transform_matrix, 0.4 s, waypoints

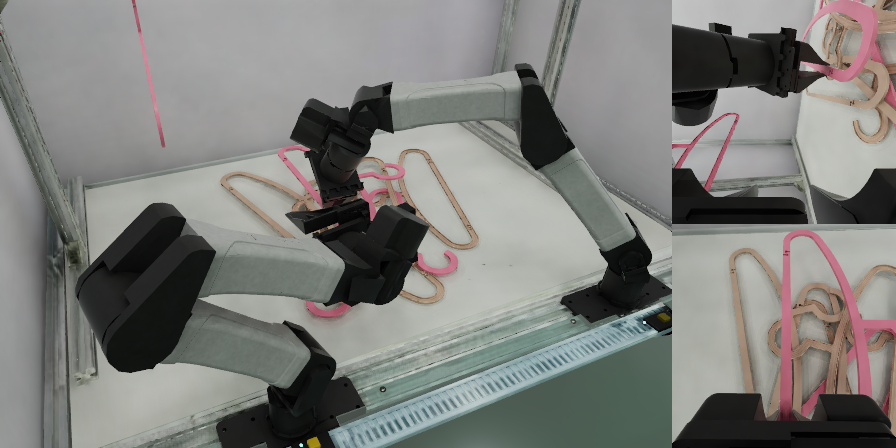R 332 105 91, 63 2 -78, -1 -100 -4, 12. L 198 220 158, 99 6 -11, -11 -8 -99, 57. Camera -414 422 629, 75 -33 -58, -41 -91 0
right matrix: 0.780 -0.012 0.626 0.332 -0.034 -0.999 0.024 0.105 0.625 -0.040 -0.779 0.091; gripper: 0.012
left matrix: 0.071 -0.107 0.992 0.198 -0.995 -0.083 0.062 0.220 0.076 -0.991 -0.112 0.158; gripper: 0.057

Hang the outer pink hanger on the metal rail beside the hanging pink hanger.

right matrix: 0.762 -0.079 0.643 0.332 -0.126 -0.992 0.027 0.098 0.636 -0.102 -0.765 0.123; gripper: 0.000
left matrix: -0.061 -0.048 0.997 0.203 -0.995 0.081 -0.057 0.112 -0.078 -0.996 -0.053 0.148
